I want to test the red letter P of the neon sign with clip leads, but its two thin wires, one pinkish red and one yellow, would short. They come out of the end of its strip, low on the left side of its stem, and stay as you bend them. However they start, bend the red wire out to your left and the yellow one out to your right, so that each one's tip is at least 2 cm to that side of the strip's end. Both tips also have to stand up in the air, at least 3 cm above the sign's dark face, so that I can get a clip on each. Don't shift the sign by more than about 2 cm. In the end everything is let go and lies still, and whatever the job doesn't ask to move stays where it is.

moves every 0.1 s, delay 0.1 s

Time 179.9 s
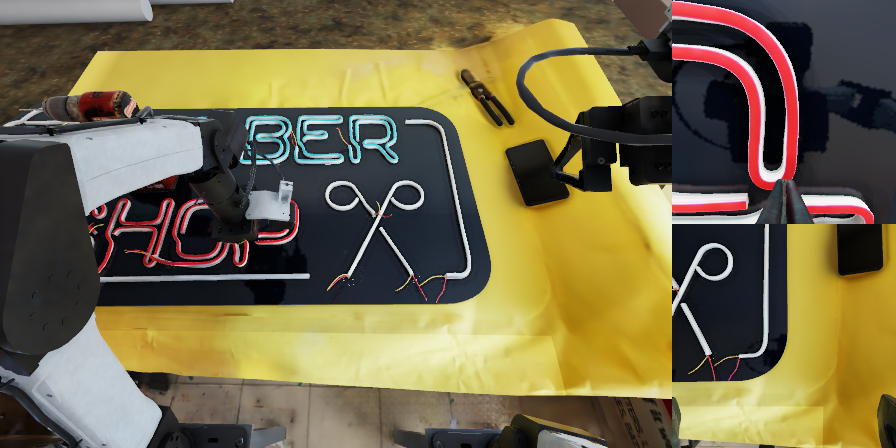C559 R571568301500589546600500500098 L462639320521598499508497400001

L497483498504507475500
L497484499504506480500
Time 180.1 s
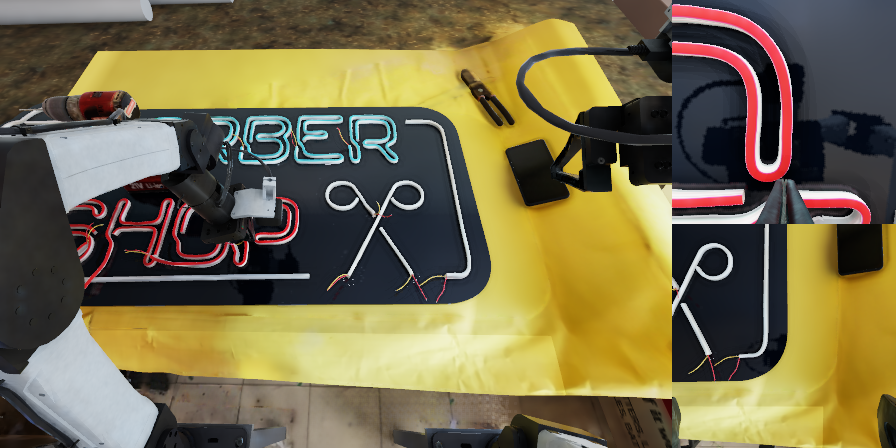C559 R571568301500589546600500500098 L462638319536593498506496400001

L498487500504505488500
L498490501504504494500
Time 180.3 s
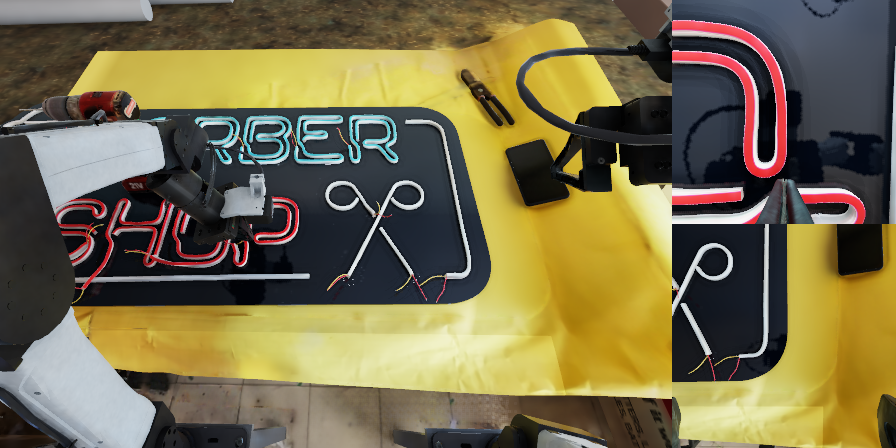C559 R571568301500589546600500500098 L461636319543590499504497400001

L499492500503503497500
L498493500502502498500
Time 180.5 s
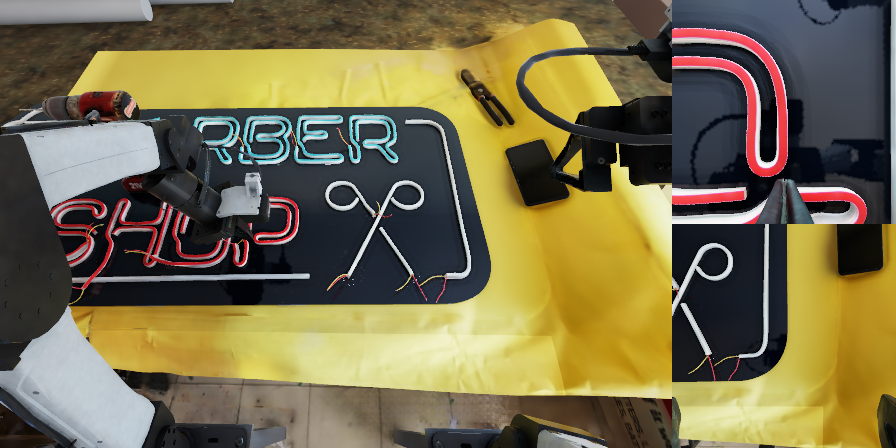C559 R571568301500589546600500500098 L461636319544590499503498400001

L498494500
L497494500
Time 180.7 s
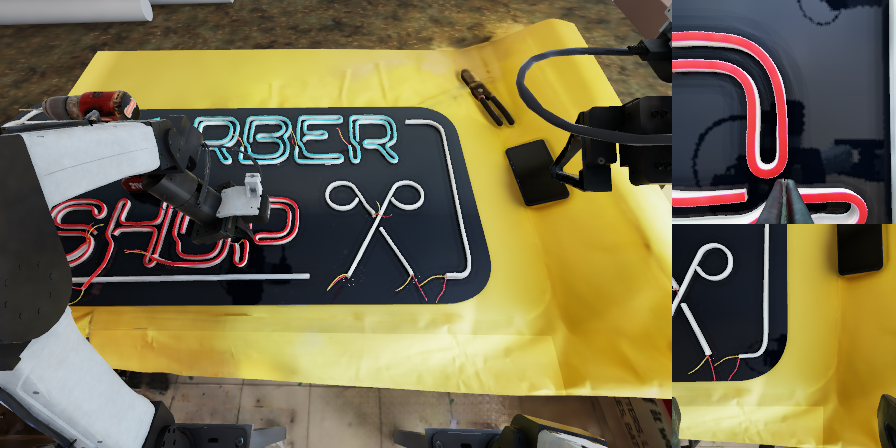C559 R571568301500589546600500500098 L462636319544590499502498400001

L498494500
L498495500
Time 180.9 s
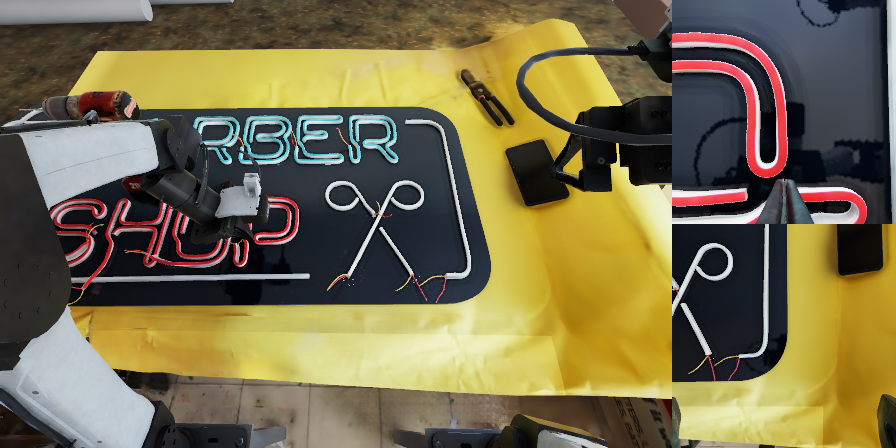C559 R571568301500589546600500500098 L461636319545589499502498400001

L498495500
L499495500
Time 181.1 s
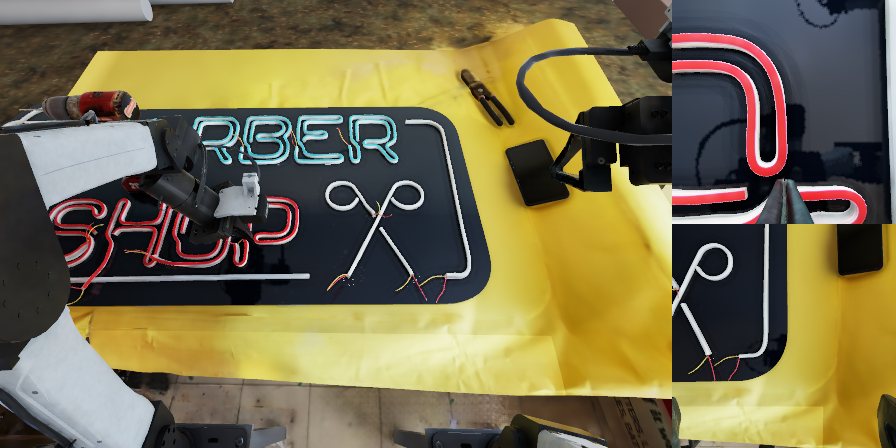C559 R571568301500589546600500500098 L461636319546589499501499400001

L499496500
L499497501
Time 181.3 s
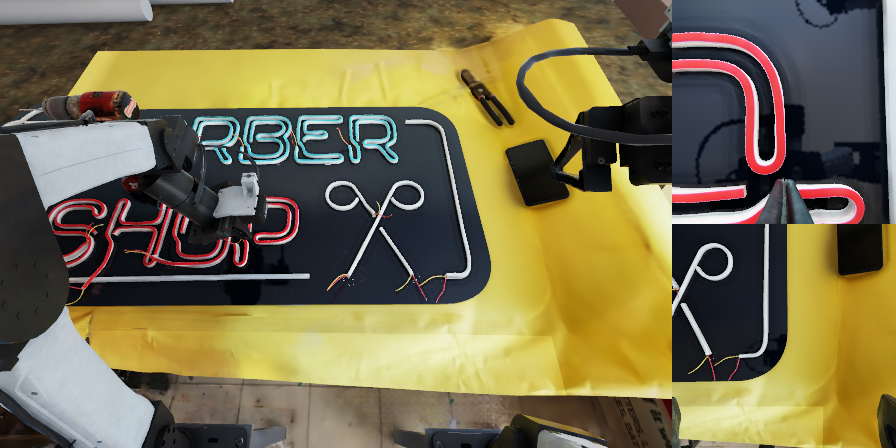C559 R571568301500589546600500500098 L461635319546589499502498400001

L500497502
L500498502
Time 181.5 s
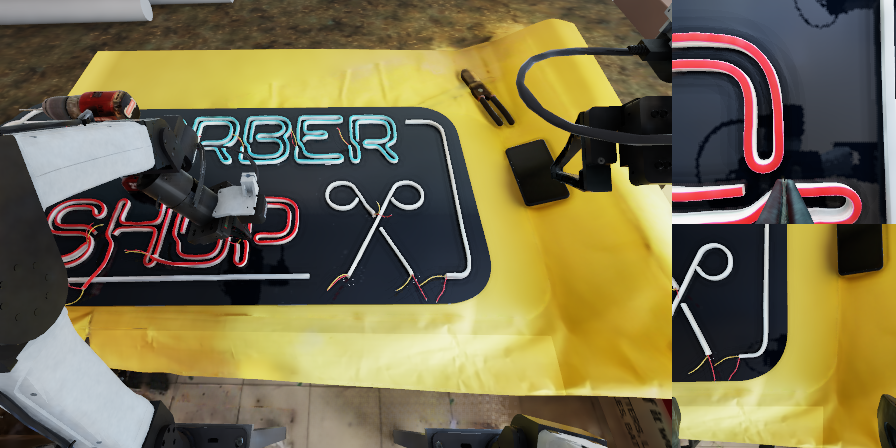C559 R571568301500589546600500500098 L461635319546589499502498400001

L500498502
L500498502
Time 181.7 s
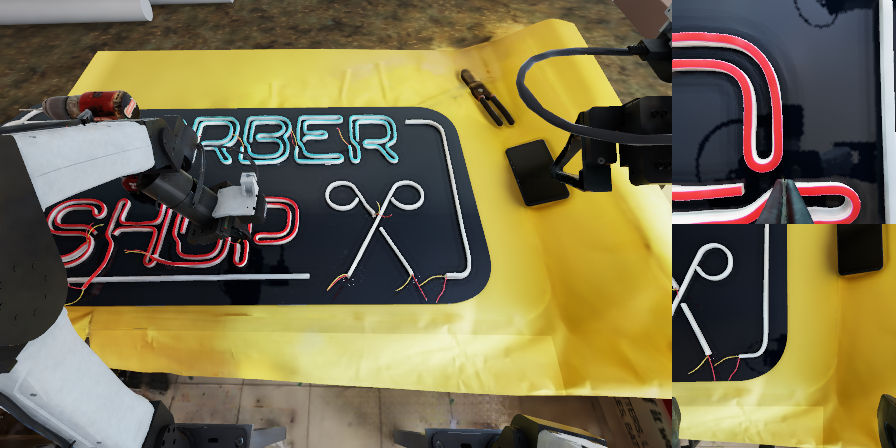C559 R571568301500589546600500500098 L461635319545589499502498400001

L500498502
L501499502
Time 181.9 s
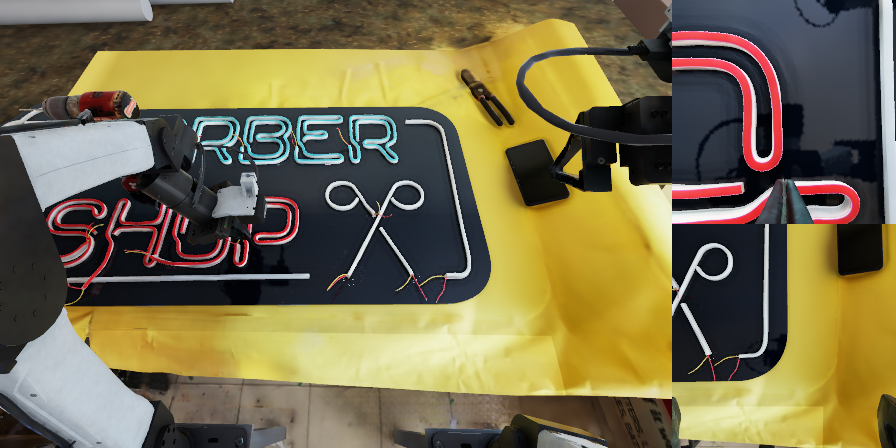C559 R571568301500589546600500500098 L461635319545589499502498400001

L501499503
L501499502
L501499502
L501499502
L501499502
L501499502
L501499502
L501499502
L501499502
L501499502
L501499502
L500499502
L500499502
L500499502
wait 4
L501499501501500500516
L501499501501500500516
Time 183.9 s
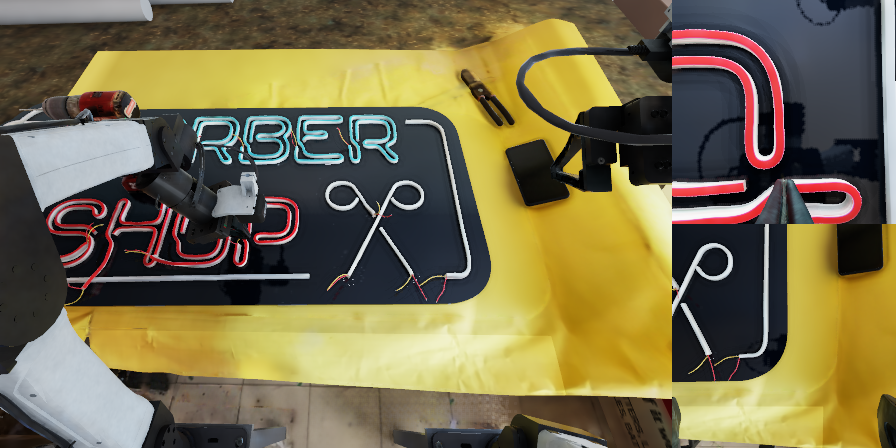C559 R571568301500589546600500500098 L460635319545589500502499400002

L501500500500500500512
L500505494497500500500
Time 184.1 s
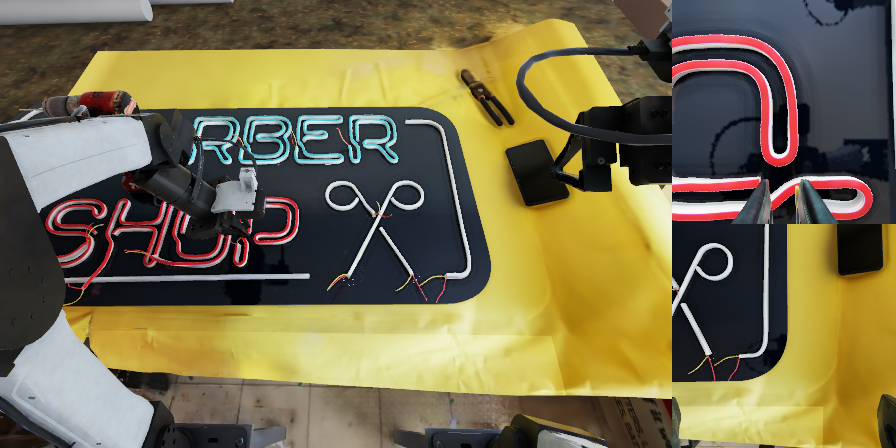C559 R571568301500589546600500500098 L461632321545589504502503400016

L500508492495500500500
L500508492495500500500
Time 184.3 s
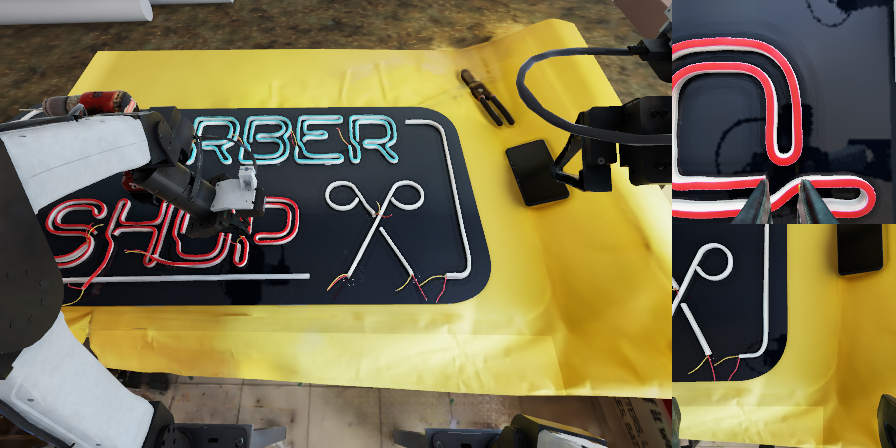C559 R571568301500589546600500500098 L461632321545589503502503400016

L500507492495500500500
L499506492496500500500
L498504492496500500500
L498503494497500500500
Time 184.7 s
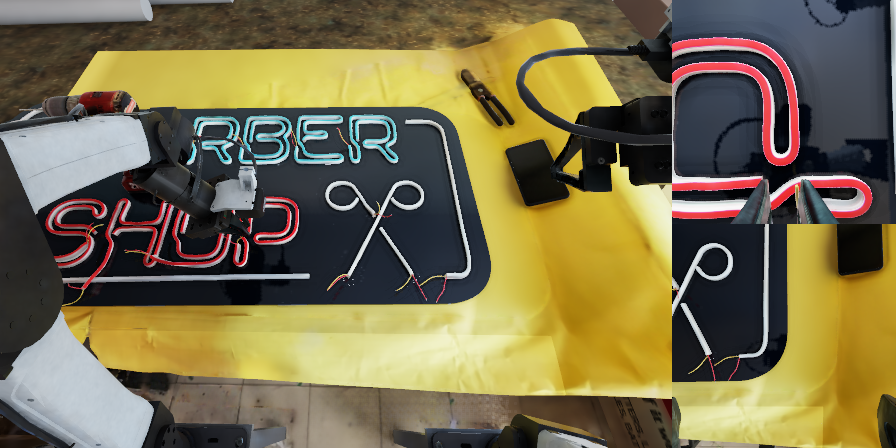C559 R571568301500589546600500500098 L461632321545589503502502400016

L497501494497500500500
L496500495
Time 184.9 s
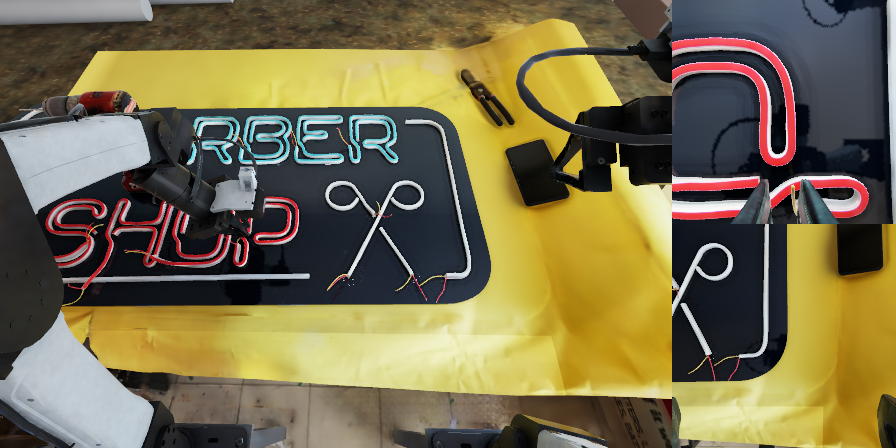C559 R571568301500589546600500500098 L461632320545589502502501400016

L495498496498493500500
L495496497498485500500
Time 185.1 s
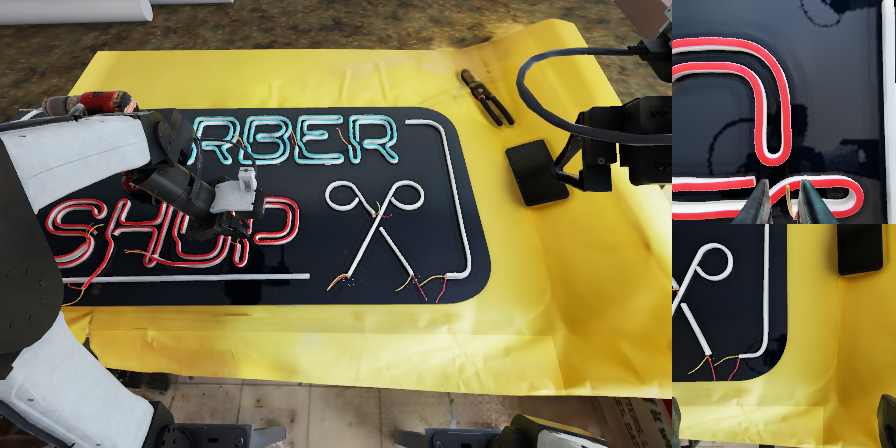C559 R571568301500589546600500500098 L460632320545589501502500400016

L494495498499473500500
L494491501501464500500
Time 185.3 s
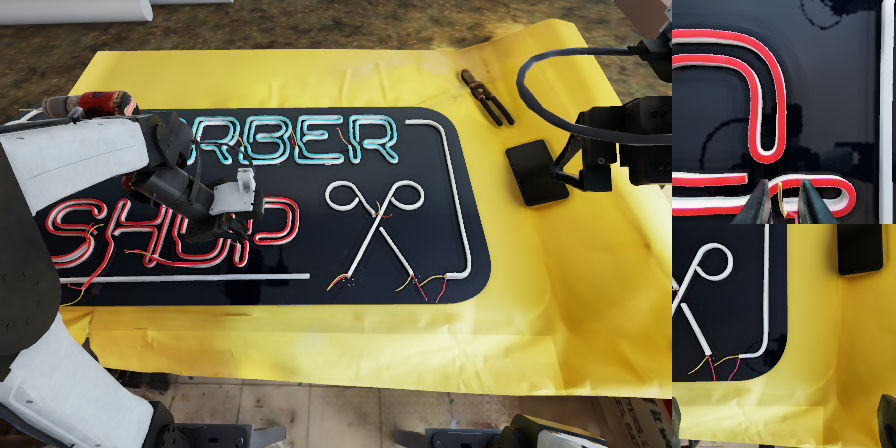C559 R571568301500589546600500500098 L460633318545589502511497401016

L493488506503454501500
L491489510503446501500
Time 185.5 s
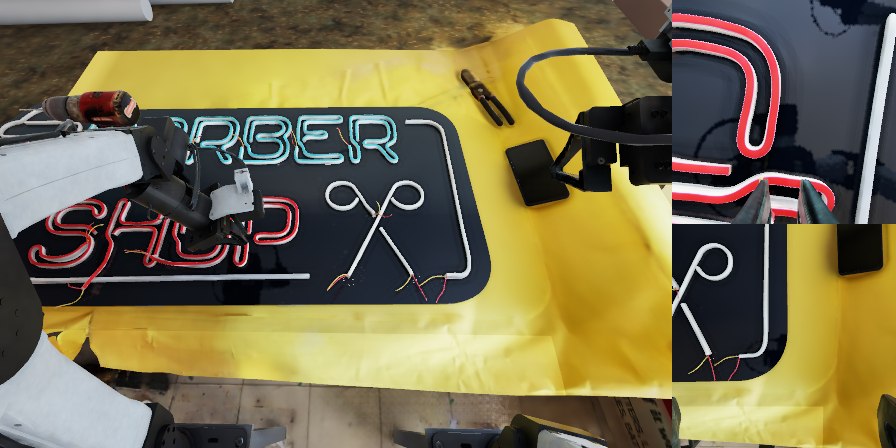C559 R571568301500589546600500500098 L460631316544589510530496405016

L490491512503438502500
L489492514503432502500
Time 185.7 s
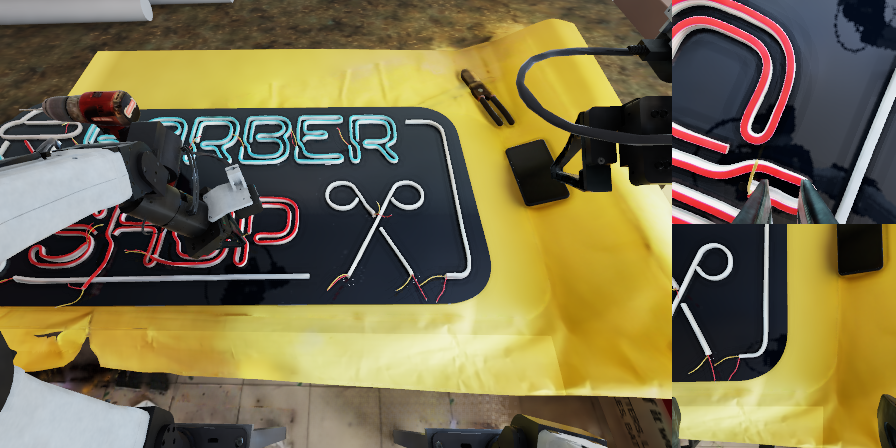C559 R571568301500589546600500500098 L459631314539590520555495417016

L489491516504427503500
L487489518505422503500
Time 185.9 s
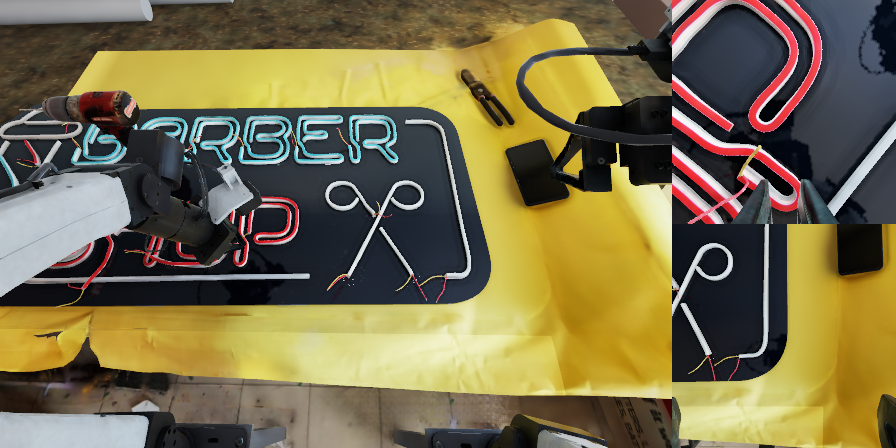C559 R571568301500589546600500500098 L460630314530591529577495437016

L483489518506418503500
L480490516506415503500
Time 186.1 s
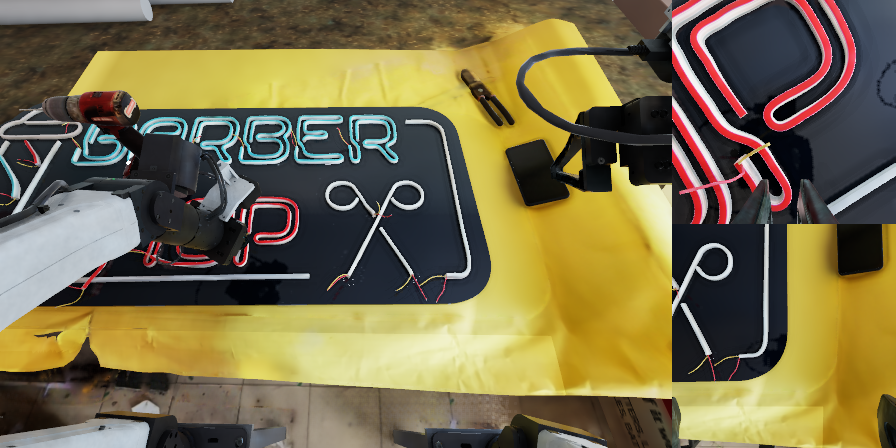C559 R571568301500589546600500500098 L460629315516592536594497467016

L477491514507414504500
L475490512507414505500
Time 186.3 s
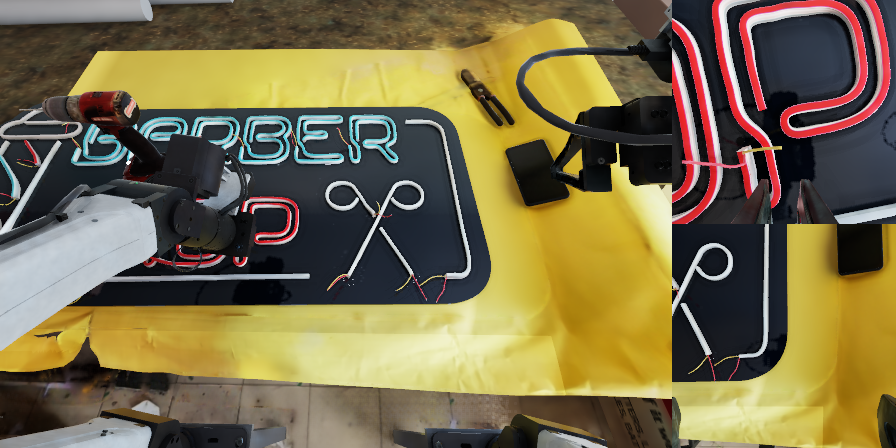C559 R571568301500589546600500500098 L460629315505592538600497494016

L475490511507416506500
L474491507507419507500
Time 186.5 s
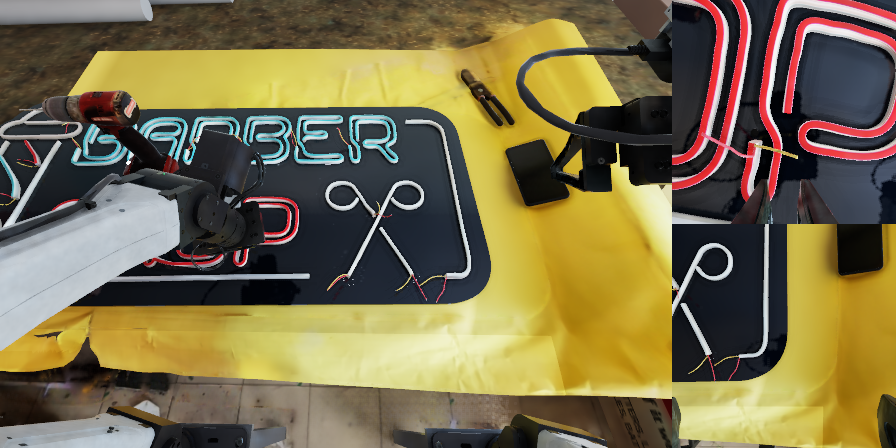C559 R571568301500589546600500500098 L459629317485592535591499541016

L474494501506425507500
L475495497505431508500
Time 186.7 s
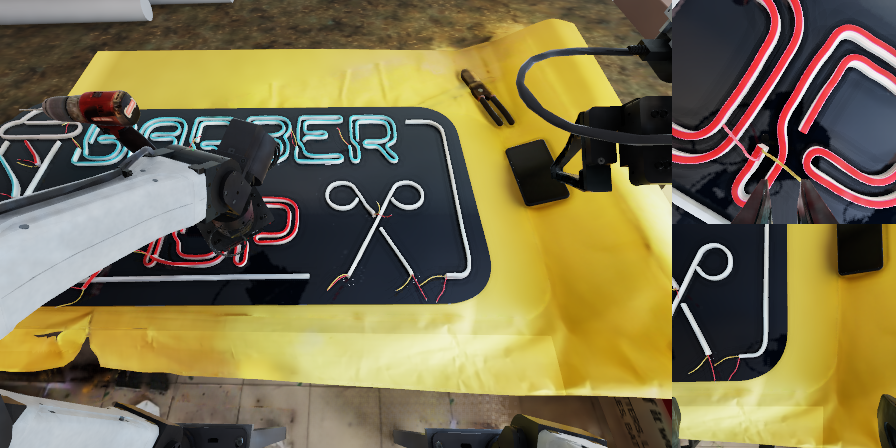C559 R571568301500589546600500500098 L458628319473592527571500571016

L477496494504440509500
L480497493502447509500
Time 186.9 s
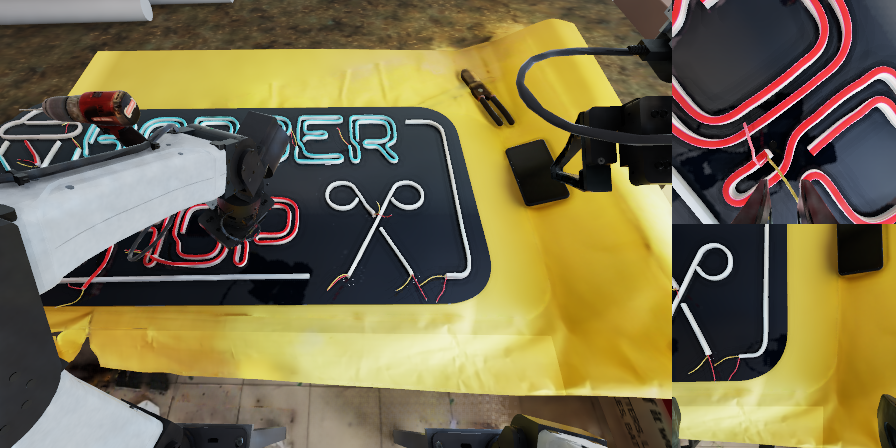C559 R571568301500589546600500500098 L456628320467592521552500585016

L482498492502460509500
L483498493501470509500
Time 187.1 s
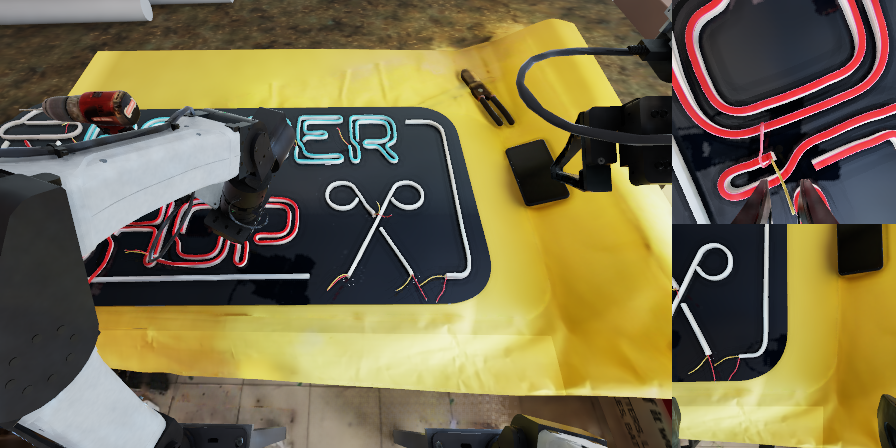C559 R571568301500589546600500500098 L456629319462592510525500597016

L485497493501482508500
L487495497501490508500
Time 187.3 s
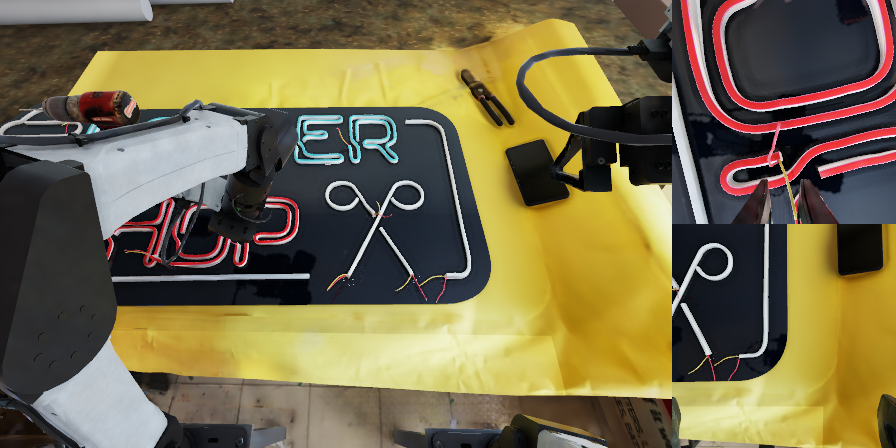C559 R571568301500589546600500500098 L455629318460592505514501599016

L488495499501495508500
L488496500501497507500
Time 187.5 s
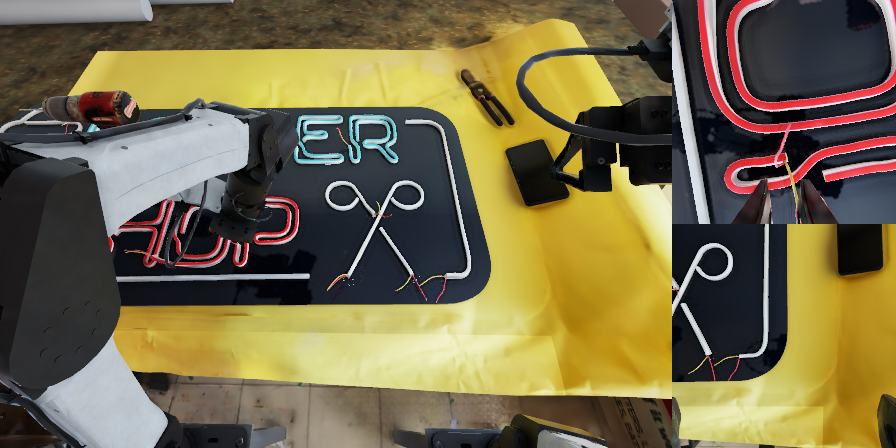C559 R571568301500589546600500500098 L455629317460591504512501599016

L489496502501498507500
L489496502501499507500
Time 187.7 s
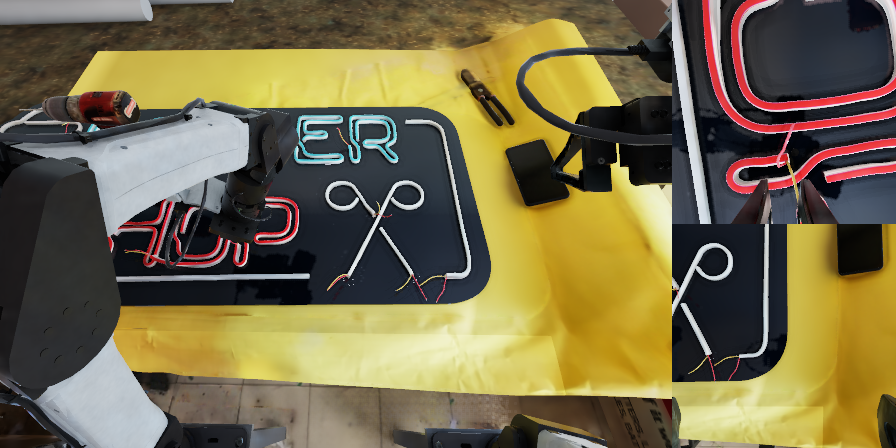C559 R571568301500589546600500500098 L455629317459591504510500599016

L490497502500499507500
L492498501500500505500
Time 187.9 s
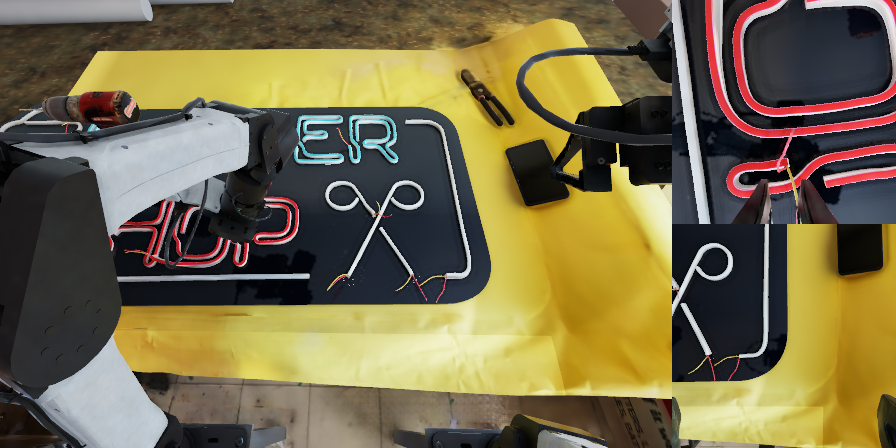C559 R571568301500589546600500500098 L453629317456590504510500600016

L494499501500500504500
L496499500
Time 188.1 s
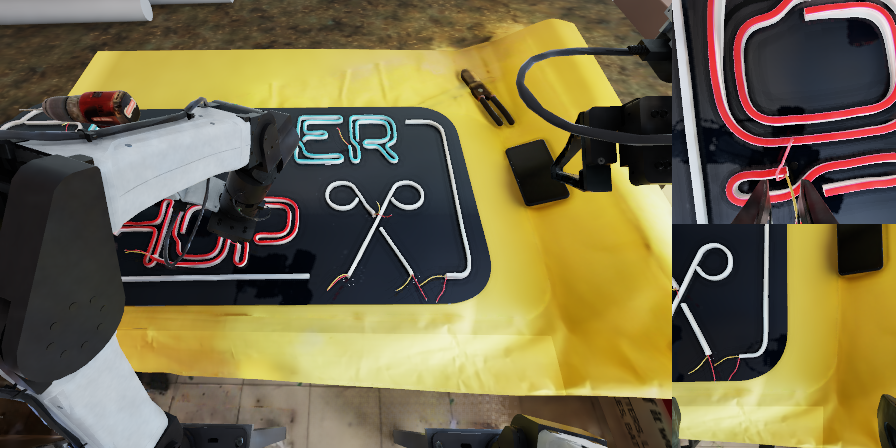C559 R571568301500589546600500500098 L453628318455589504510501600016

hold
hold
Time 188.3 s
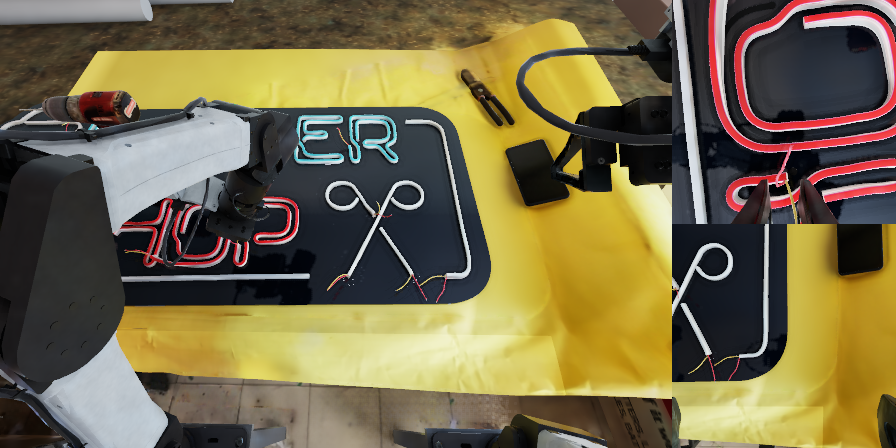C559 R571568301500589546600500500098 L452628318453588504510501600016

hold
hold
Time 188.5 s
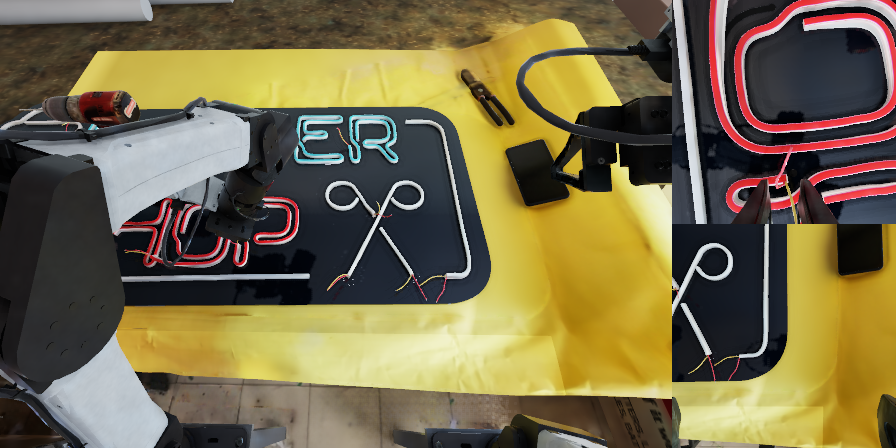C559 R571568301500589546600500500098 L452628318453588504510501600016

L504493499
L507486498
L507475497500506498500
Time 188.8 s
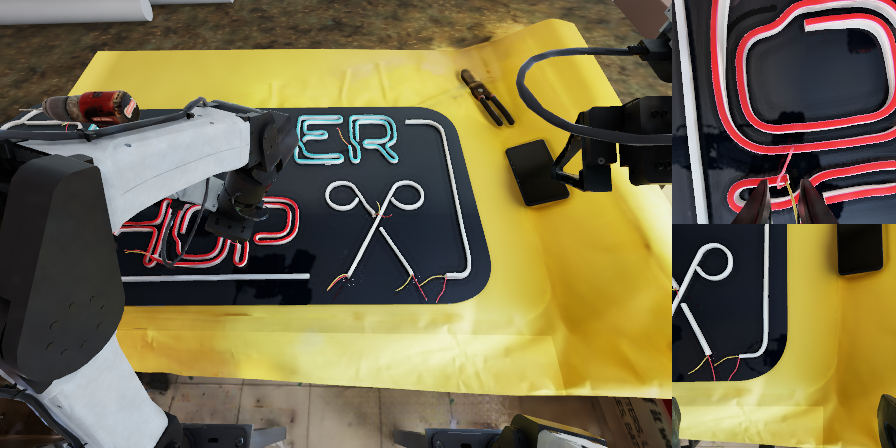C559 R571568301500589546600500500098 L452627318453588503509501600016

L505469494500511498500
L496464490499526496506
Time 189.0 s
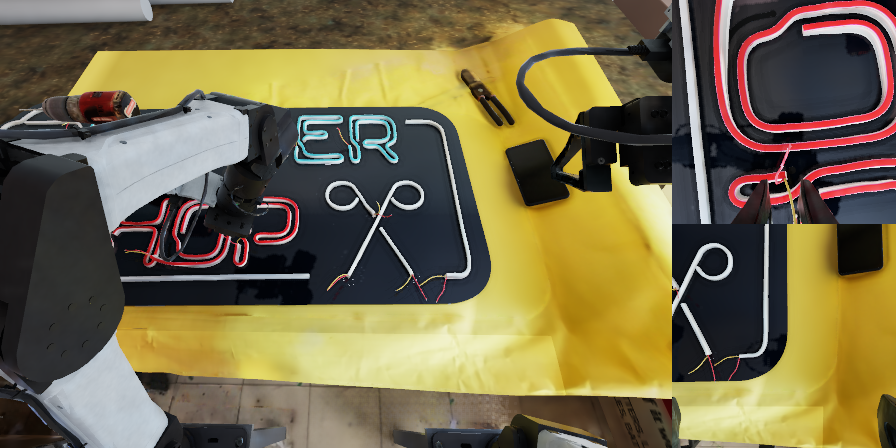C559 R571568301500589546600500500098 L452625318453588504510501599016

L489460488500540495506
L480466486498553494509
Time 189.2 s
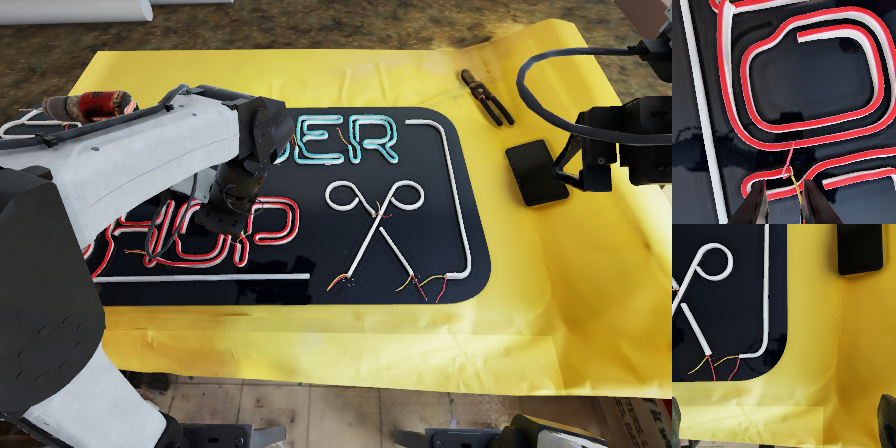C559 R571568301500589546600500500098 L450618315455589510526502597021

L476474490497561494506
L477484496496564494506
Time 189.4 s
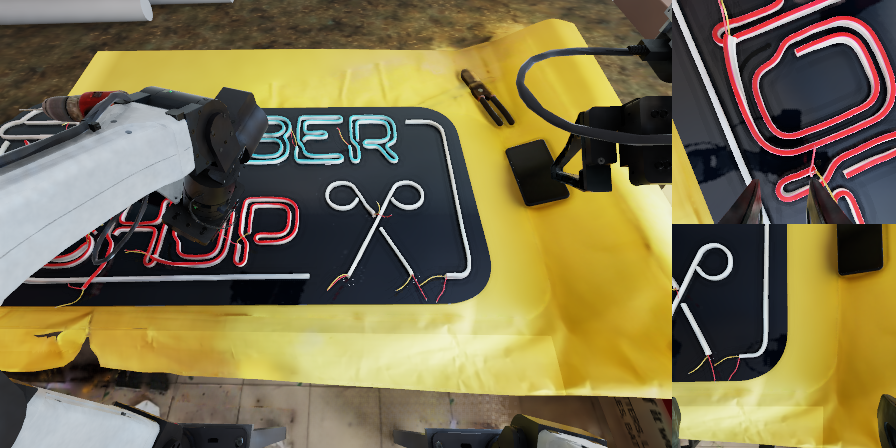C559 R571568301500589546600500500098 L444613311461590519547502588027

L481489500497566494500
L487492504498559495500
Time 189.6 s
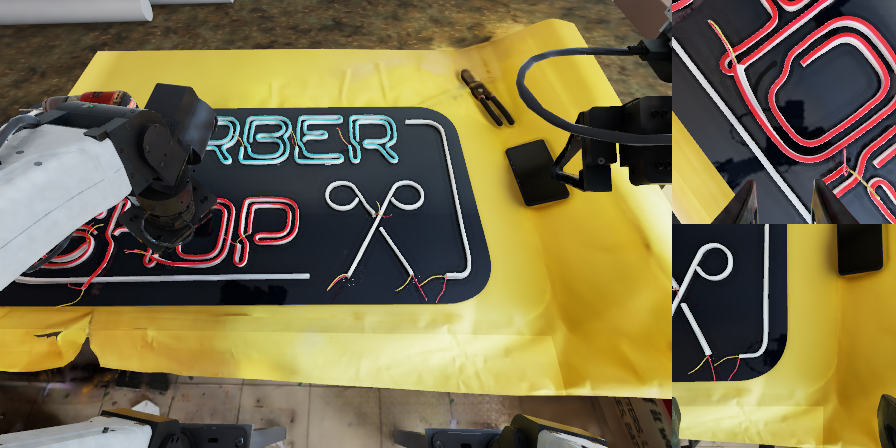C559 R571568301500589546600500500098 L437611308470592523568504573030

L492493505500551495500
L503494508503538496500
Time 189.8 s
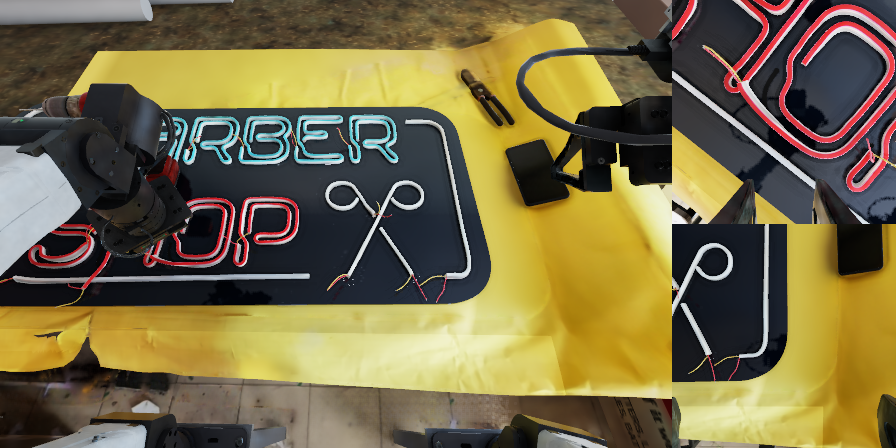C559 R571568301500589546600500500098 L434611307476594525580505560030

L509495509505526497500
L512495510506517497500
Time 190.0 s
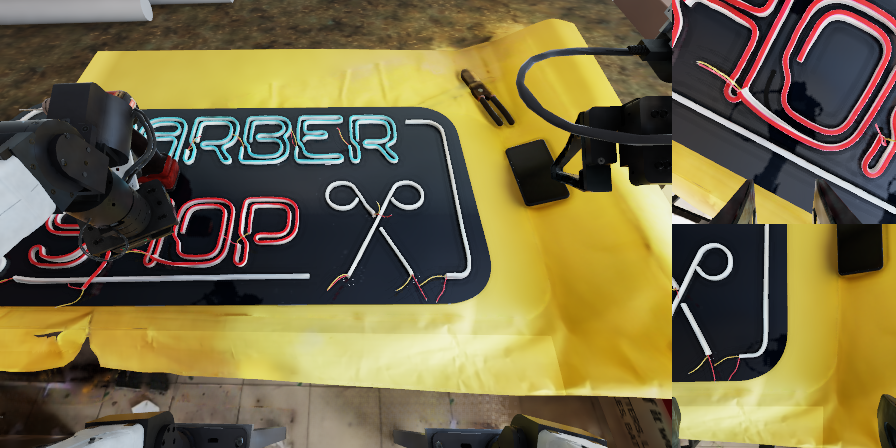C559 R571568301500589546600500500098 L432611306482595526589505545030

L510494511507511497500
L509494511507507497500
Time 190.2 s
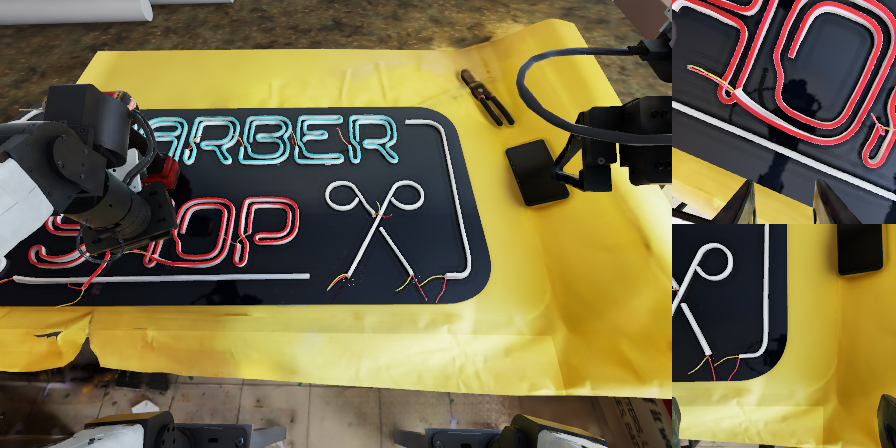C559 R571568301500589546600500500098 L433611306483595527591504541030

L508494511507506498500
L506494509507504498500
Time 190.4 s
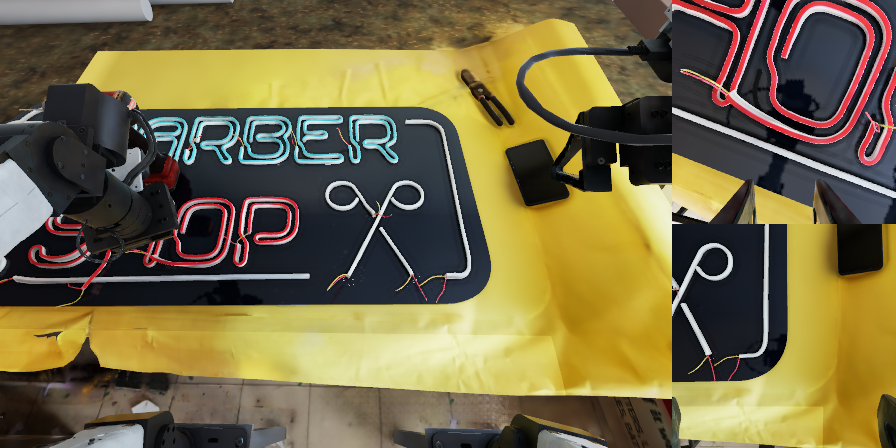C559 R571568301500589546600500500098 L434610307485595529592502538030

L504496507505502499500
L502498504503501499500
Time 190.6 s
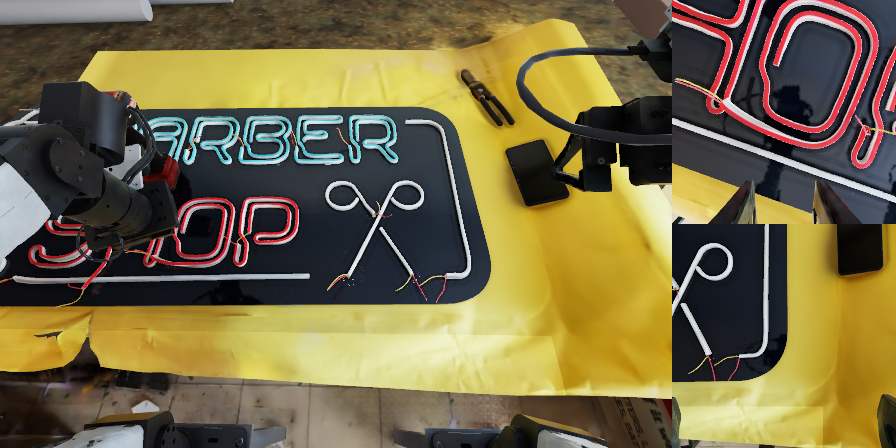C559 R571568301500589546600500500098 L435609308487594533593500537030

L501500503
L500501501
